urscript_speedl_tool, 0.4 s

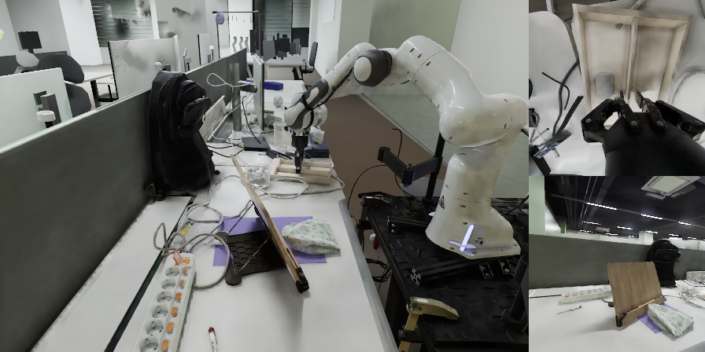R 158 577 1407, 1 100 -2, -22 -2 -97, 34. Camera 604, 0 40 92, 100 0 0

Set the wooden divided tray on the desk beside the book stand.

speedl(in_tool([-0.001, 0.000, -0.001, 0.01, 0.00, 0.00]), a=5)
rq_move(158)
